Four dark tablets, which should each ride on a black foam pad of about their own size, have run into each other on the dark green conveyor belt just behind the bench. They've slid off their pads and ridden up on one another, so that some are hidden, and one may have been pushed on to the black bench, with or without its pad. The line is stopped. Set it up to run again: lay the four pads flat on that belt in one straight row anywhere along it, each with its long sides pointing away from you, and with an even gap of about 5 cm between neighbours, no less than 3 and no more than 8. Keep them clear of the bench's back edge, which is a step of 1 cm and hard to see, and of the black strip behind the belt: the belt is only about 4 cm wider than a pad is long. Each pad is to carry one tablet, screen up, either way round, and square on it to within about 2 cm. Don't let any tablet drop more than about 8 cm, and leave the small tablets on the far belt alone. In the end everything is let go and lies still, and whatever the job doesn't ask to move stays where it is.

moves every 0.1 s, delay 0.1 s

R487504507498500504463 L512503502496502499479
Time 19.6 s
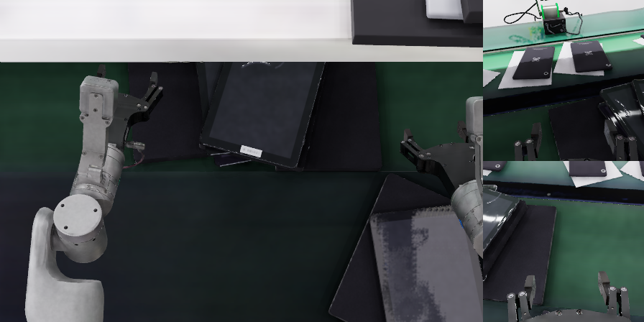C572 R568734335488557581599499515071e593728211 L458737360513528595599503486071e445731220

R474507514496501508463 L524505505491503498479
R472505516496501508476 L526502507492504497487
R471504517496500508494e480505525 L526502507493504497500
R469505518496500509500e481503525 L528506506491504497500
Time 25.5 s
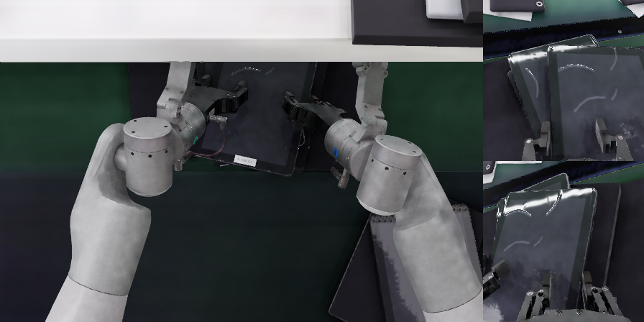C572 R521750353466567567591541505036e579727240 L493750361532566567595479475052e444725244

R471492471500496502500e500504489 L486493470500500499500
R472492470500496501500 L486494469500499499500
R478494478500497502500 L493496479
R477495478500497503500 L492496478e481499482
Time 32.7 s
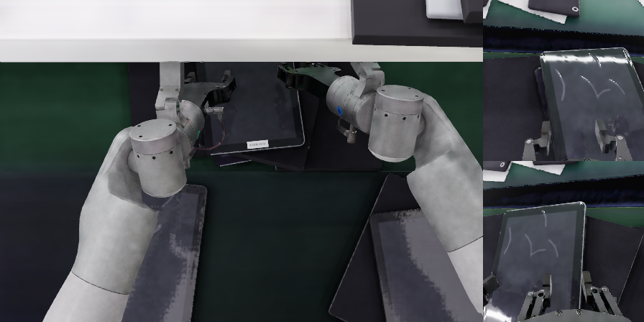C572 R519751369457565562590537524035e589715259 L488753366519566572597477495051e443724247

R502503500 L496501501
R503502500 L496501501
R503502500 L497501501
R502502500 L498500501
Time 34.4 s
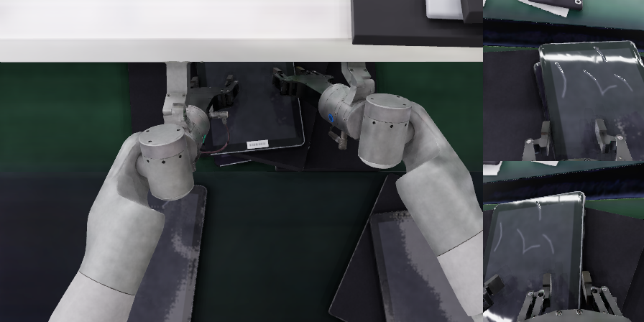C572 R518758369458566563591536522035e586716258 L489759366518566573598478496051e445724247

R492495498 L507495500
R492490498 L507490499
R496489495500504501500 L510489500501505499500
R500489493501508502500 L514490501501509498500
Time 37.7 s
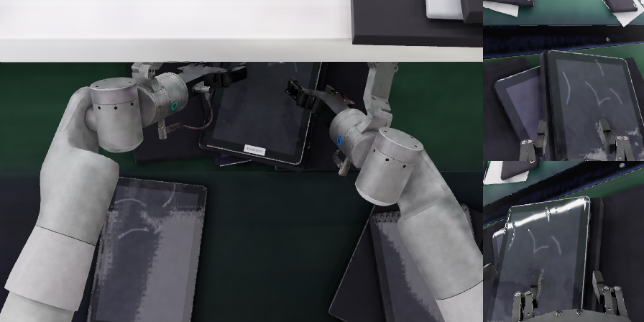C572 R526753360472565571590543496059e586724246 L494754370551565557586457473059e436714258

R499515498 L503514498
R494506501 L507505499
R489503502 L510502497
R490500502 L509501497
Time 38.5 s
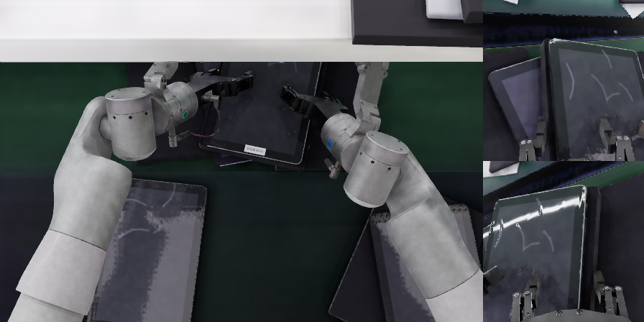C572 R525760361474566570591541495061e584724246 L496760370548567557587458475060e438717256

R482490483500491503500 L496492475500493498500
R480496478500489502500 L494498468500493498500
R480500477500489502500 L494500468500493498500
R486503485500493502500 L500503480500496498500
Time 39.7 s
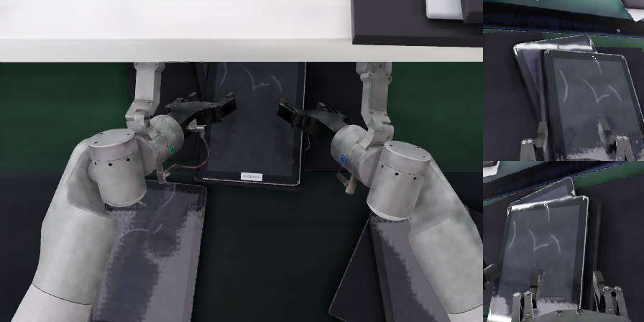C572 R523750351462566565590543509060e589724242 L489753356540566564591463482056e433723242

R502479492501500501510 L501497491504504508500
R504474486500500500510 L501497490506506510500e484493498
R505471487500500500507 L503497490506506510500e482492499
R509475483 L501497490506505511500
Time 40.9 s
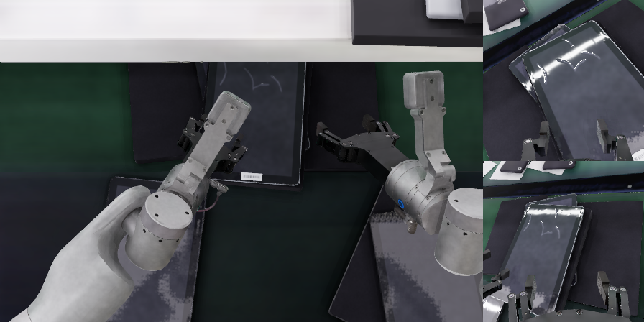C572 R536731336459556572591529530070e610718228 L493749341525563574586520454054e419716239

R521511488510490491500 L506499484509509515500
R521512488510490490500 L506500484509509515500
R521511488511490490500 L506501483509508515500
R521511487511491491500 L507502483508509515500
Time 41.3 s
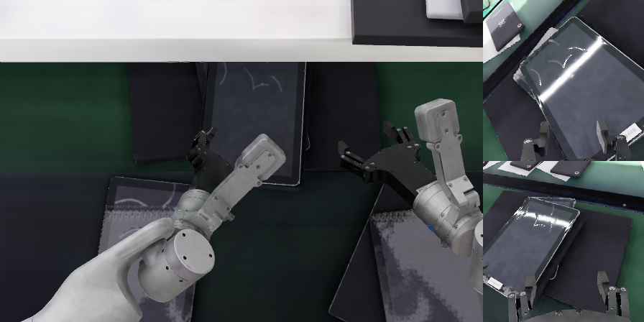C572 R543733332455549574588514545070e623707221 L495748335521558578575542448054e415713240

R521512487510491491500 L508503483508509516500
R522513488509491491500 L507503485509508516500
R515509493505495494500 L508505484509509515500
R507507497 L508506485509509515500
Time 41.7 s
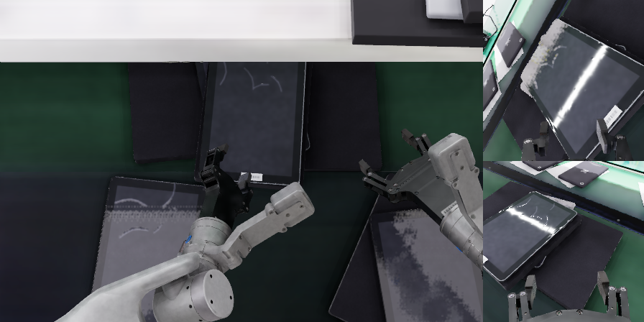C572 R551736328449542575581493558070e632694215 L498749328518552584553567447054e414711243

R502501499 L507508486508508515500
L508509487508508515500
L509511489509509515500
L509513490509509515500e506495515
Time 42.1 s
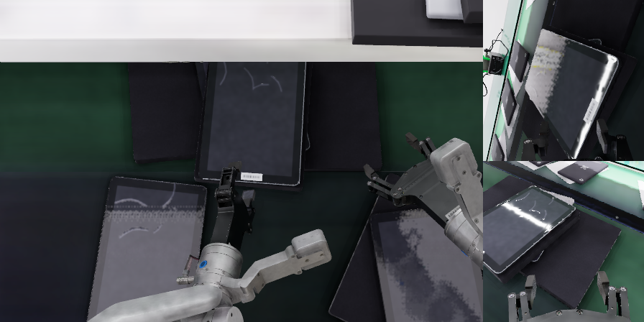C572 R552737327449542575580492559070e633693214 L501752323518545588530582452054e414709246

L504508494505505509500
L504506498504505508500
L504507499506505510500
L505510498506505510500
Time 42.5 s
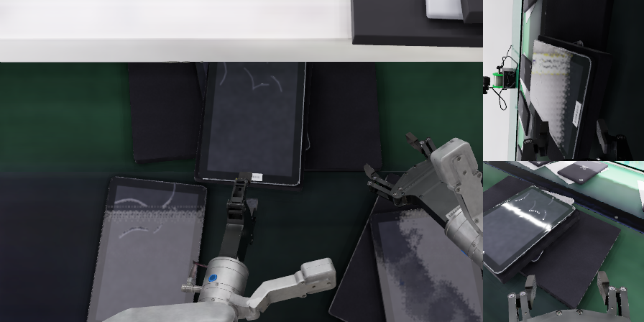C572 R552737327449542575580492559070e633693214 L503756320519540590513589457054e416708250

L503506499503503505500
L502504501503503504500
L502504503504503506500
L502506503504504507500
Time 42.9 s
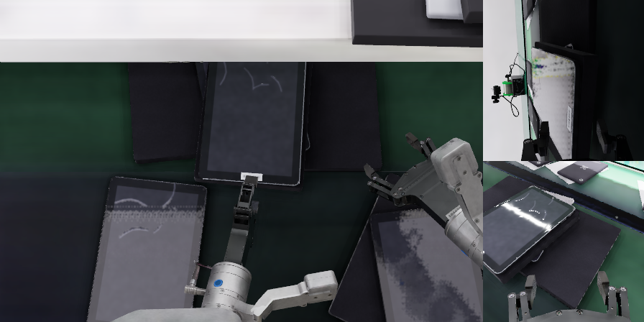C572 R552737327449542575581492559070e633693214 L505759320520537591503592462054e418708253

L503506503504504507500
L502505503503503506500
L501502502502502503500
hold
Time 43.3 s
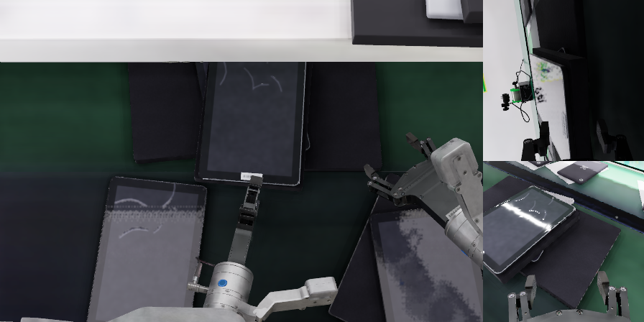C572 R552737327449542575581492559070e633692214 L506761321521535591493594466054e420707256

hold
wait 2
L502503506500499500500
L504506511500498500500
L506505512
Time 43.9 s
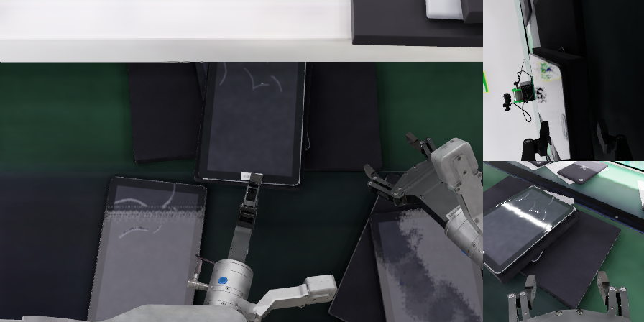C572 R552737327449542575581492559070e633692214 L506761323520534592492594467054e421707257

L504505512
L503505513
L503504514
L502502508
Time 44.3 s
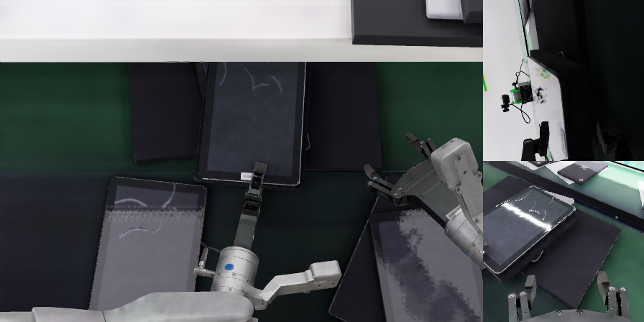C572 R552737327449542575581492559070e633692214 L507764328520534592493594467054e424708258

L501498502506499499482
L500497498511499497482
L500499495512500496489
L500497495513500497500
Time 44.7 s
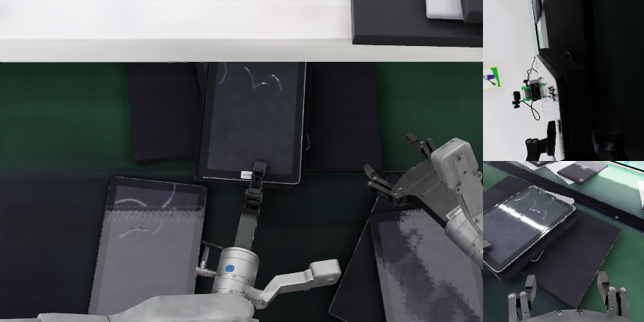C572 R552737327449542575581492559070e633692214 L507763329520524595495597477038e426711255

L499497495513500497500
L500497495513500496500
L500499497507500498463
L501501499501500500463
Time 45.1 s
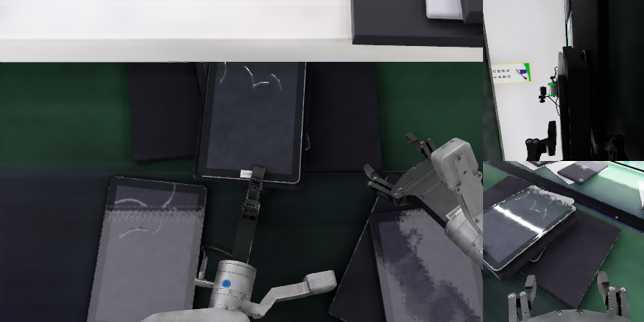C572 R552737327449542575581492559070e633692214 L507762327521505598499600495034e428716250

L501498500500500500471
L501498500500500499471
L501498500501500499471
L501493500502500499490
L501487500504500500490
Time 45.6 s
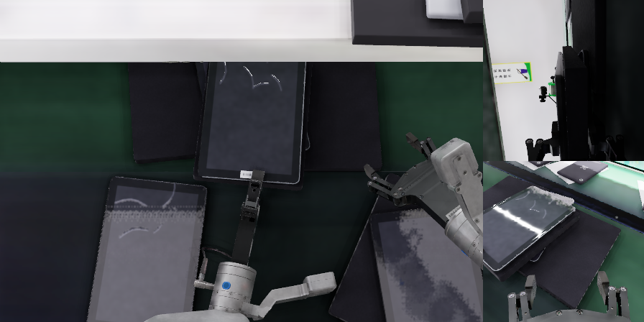C572 R552737327449542575581492559070e633692214 L507762327521505598499600495030e428717249

L501488500503500500490
L501491501
L501494501
L501495501
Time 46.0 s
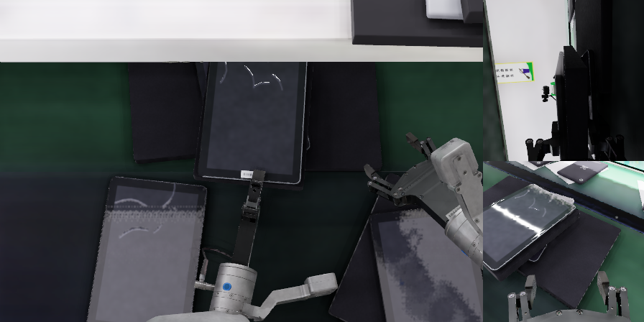C572 R552737327449542575581492559070e633692214 L507760327520504598499600496030e428717249

L501495502
L501495501
L500496501
L500498501
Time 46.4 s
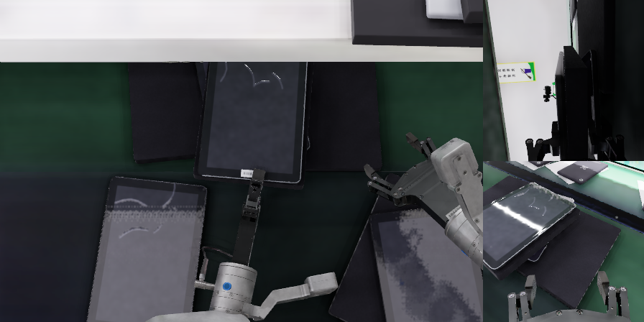C572 R552737327449542575581492559070e633692214 L507760327520503598499600497030e428717249

hold
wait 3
L492498501
L485497502500499500490
L477496504499498500490
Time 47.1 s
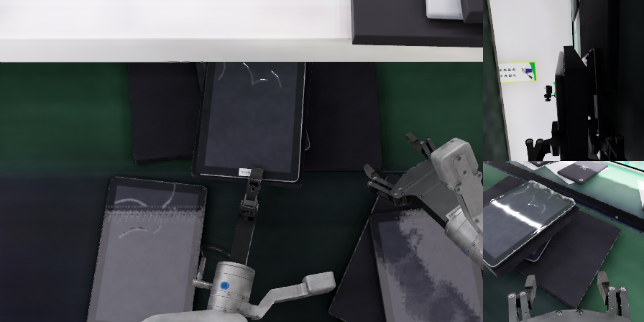C572 R552737327449542575581492559070e633692214 L505759327520502598499600498030e426716249

L473496504
L467497505498498500490
L464498505
L476499504
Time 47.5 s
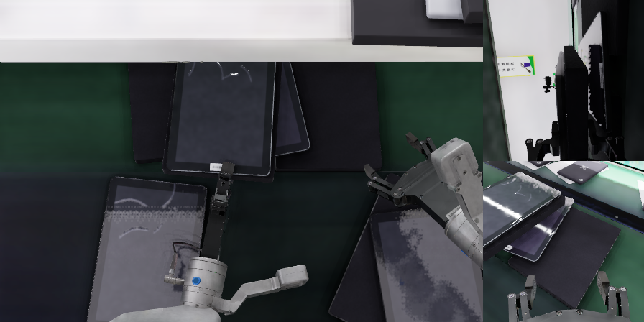C572 R552737327449542575581492559070e633692214 L494757329518503598500600497030e418711247

L475499504
L470499504498499499490
L468500505e483490489
L470500505e484490489
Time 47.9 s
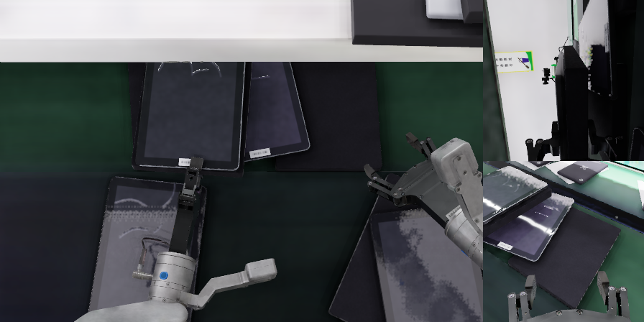C572 R552737327449542575581492559070e633692214 L484756330517504598500600496030e411707246

L467500504499498500490
L464501504
L465501505
L464501505
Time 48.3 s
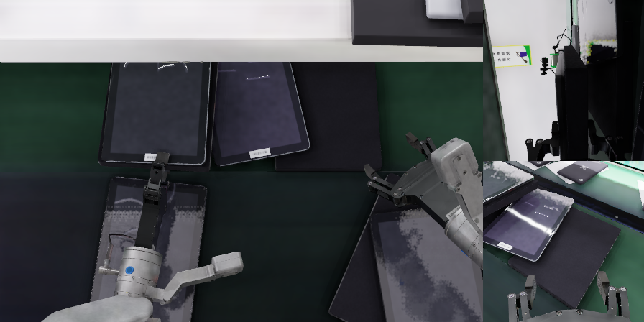C572 R552737327449542575581492559070e633692214 L471756332516505599500600495030e405702242

L462500506499498501490
L462500506
L463501507499498500490
L462502506
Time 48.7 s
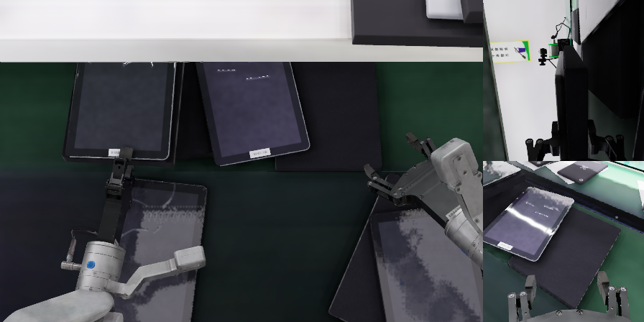C572 R552737327449542575581492559070e633692214 L455756334515506599500600494030e399695238

L462502506498498500490
L461502506
L463502506
L463502506499498501490
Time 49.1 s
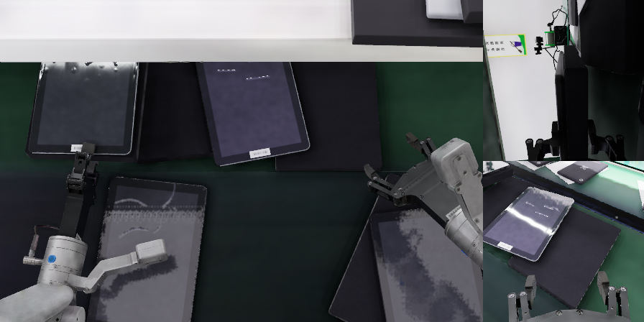C572 R552737327449542575581492559070e633692214 L441756336514507599500600493030e395691235

L462503506e495495491
L467502506499497500490e496497492
L466505504499497500490
L464506504
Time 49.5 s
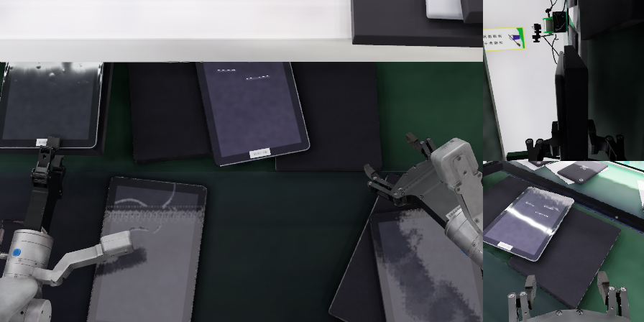C572 R552737327449542575581492559070e633692214 L428757339512508599500600492030e394688233

L471504503
L474503504499497501490
L473504505
L471504505498497500490
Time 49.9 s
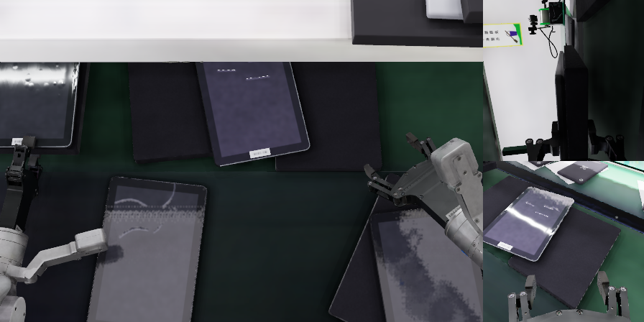C572 R552737327449542575581492559070e633692214 L417759340511509599500600491030e393687232

L475504504498497500490
L486504503497498500490
L493505503496499500490
L497504502496499499490
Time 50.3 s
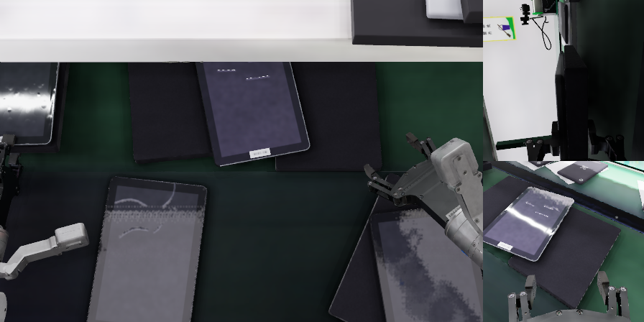C572 R552737327449542575581492559070e633692214 L410761341509513599500599487030e393687232

L497504502495499500490
L497505503490498501520
L497505504486498502520
L497508503484498501516
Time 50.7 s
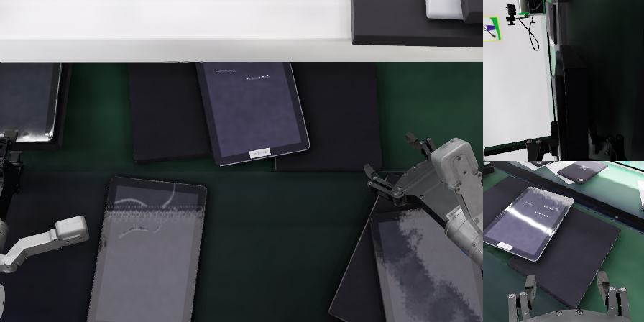C572 R552737327449542575581492559070e633692214 L410762342508523597499597477039e392684232

L497506503484498501500
L498505503484498502500
L498504504485498502500
L497501493491498501500
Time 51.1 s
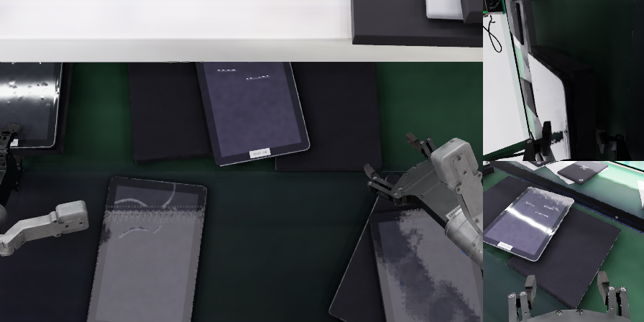C572 R552737327449542575581492559070e633692214 L410766344506546589497589454049e390678231

L497498483
L496502475
L497505473
L511496480497494493485
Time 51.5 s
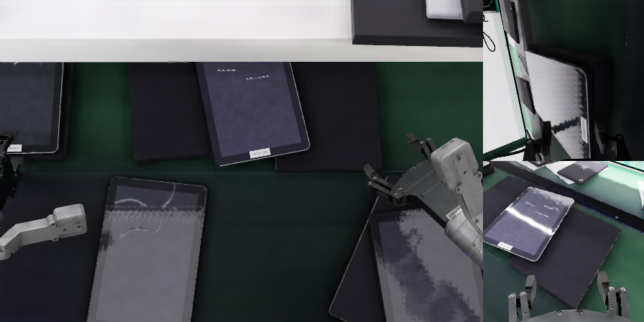C572 R552737327449542575581492559070e633692214 L410763339505548588496588452049e388675229

L525486487495490486485
L535479497496489483491
L534478502496489484500
L532475503496490484500
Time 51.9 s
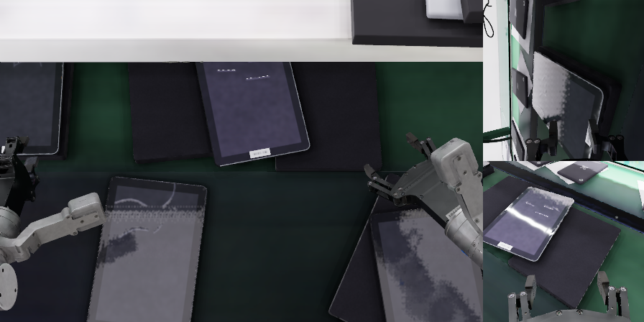C572 R552737327449542575581492559070e633692214 L419755337501550587520585451035e387672226

L527471502497489483500
L515484500498494490500
L505499497498499498500
L499507495497500500500
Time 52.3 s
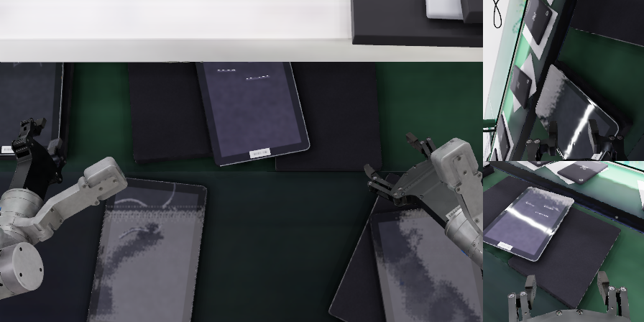C572 R552737327449542575581492559070e633692214 L428744339500550587539580454035e387671226

L500507495497500499500
L500507495497500499500
L500508495
L500505497
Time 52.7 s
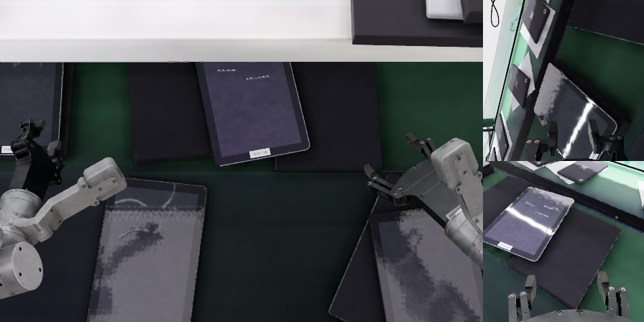C572 R552737327449542575581492559070e633692214 L428745338500551586539579453035e387671226

L500504497
L500503498
L500502499
hold
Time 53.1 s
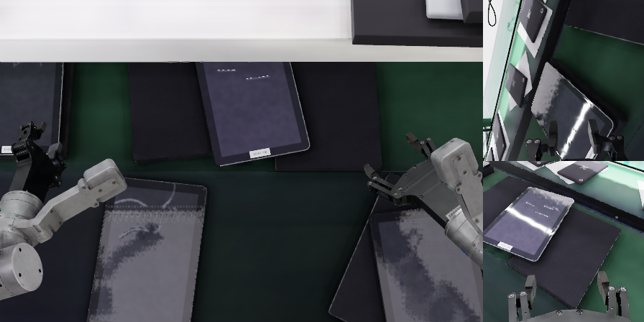C572 R552737327449542575581492559070e633692214 L428746338501552585539578452035e387671226

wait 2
L510502505499495493500
L521504510498490487500
L528502513499490485500
L528503513499490485500
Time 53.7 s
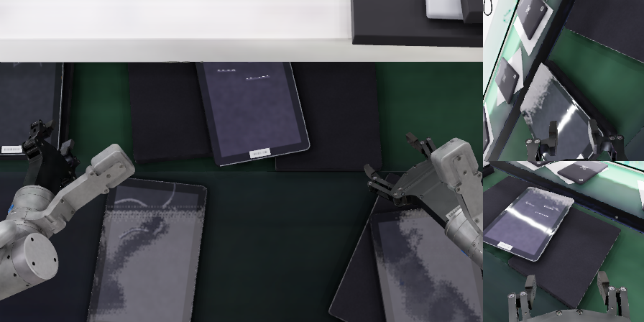C572 R552737327449542575581492559070e633692214 L433747340499554584554571454035e389675230

L526503513499489485500
L527503513499489485500
L526504512499489485500
L527504512499489485500
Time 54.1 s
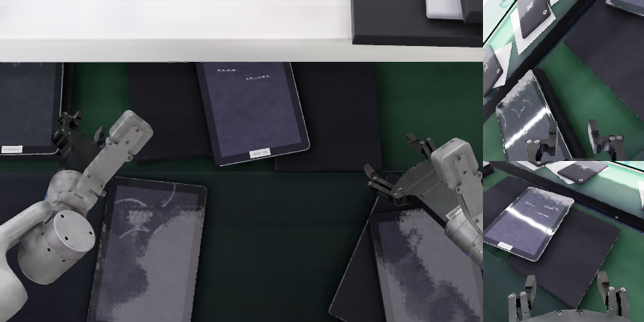C572 R552737327449542575581492559070e633692214 L442749344498556583573558463035e393682237

L527503513499489485500
L527503513499490485500
R491505512497502502464 L524503512499491486500
R483510523493505503464 L521503510499491488500e518523508
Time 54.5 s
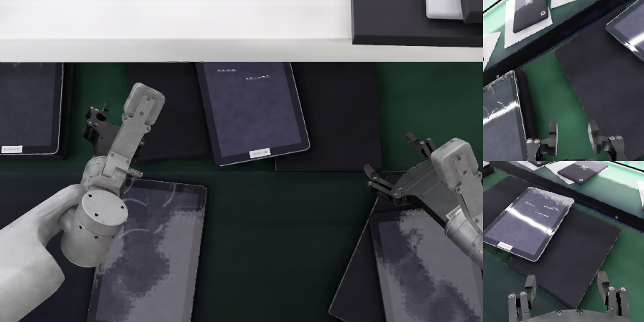C572 R552738328450543575581493558064e632694215 L454751350497559581590537476035e400693243

R481505526494505504476 L517502508499493490500e516520505
R479503527495504505494 L518504507498493490500
R479507529494505504500 L517503509499491489500
R480505525495504504500 L518502509500493490500
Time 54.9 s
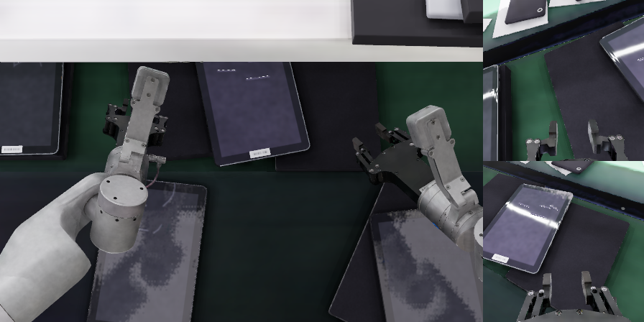C572 R546742336453548574584501554035e625705222 L460753353497561579596524485035e406700246

R479505525495504504500 L516503508499493490500
R479509528493505504500 L518504509499492489500
R479506525494504504500 L517503508499493490500
R480506525495505504500 L517503508499493490500
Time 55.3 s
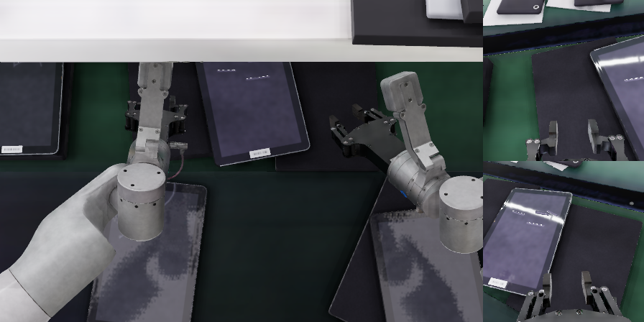C572 R538747347456554572588511546035e612715233 L469755356498562578600507497035e414706250

R479510527493505504500 L517503509499491489500
R478509523494504504500 L516504507499492490500
R479507524494504503500 L516504508499493490500
R479511523493504503500 L516505508499493489500
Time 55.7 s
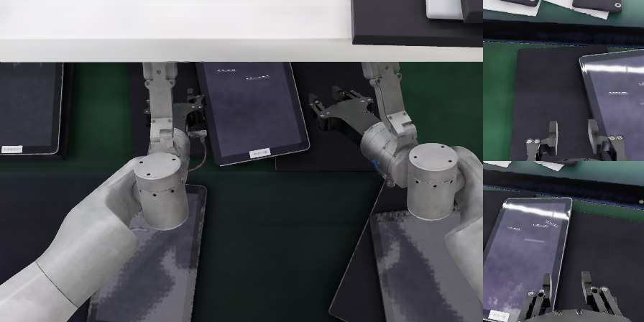C572 R531752357458559569590519538035e601719243 L475757360499564577599492508035e421711252

R480508523495504504500 L515504507499493490500
R487504513497502502500 L508503504499496495500
R490505510497502501500 L507503504499497496500
R492507510497502502500e483501509 L506504504499496495500e512507499
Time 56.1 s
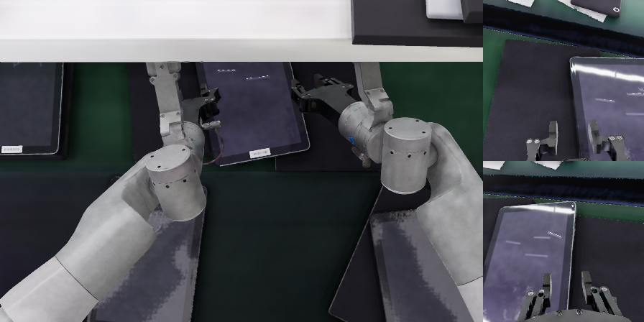C572 R525755364460562567592524532035e592720250 L480759362500565576597481516035e427714253

R490507509497502502500 L507503504500496495500e512507499
R493506508497502501500 L505503503500497496500
R494504507 L504502502500497497500
R496503506498501501500 L503502502500497497500
